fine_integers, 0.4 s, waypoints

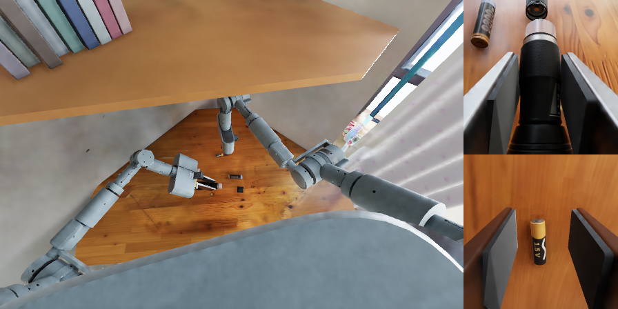R 559 -135 49, 0 0 -100, -100 4 0, 35. L 396 -35 65, -21 -72 -66, -96 28 1, 26. Base. Head -15 60. Camera 73 -16 856, 49 -15 -86, -25 -97 3
55906,-13529,4902,21718,-22668,-64,3484,39622,-3474,6465,14341,-18984,6444,2567,0,0,0,-2694,10449

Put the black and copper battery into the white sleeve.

56139,-13699,1865,22260,-22117,-53,3375,39745,-3761,6739,14323,-19028,6445,0,0,0,-3,-2684,10436
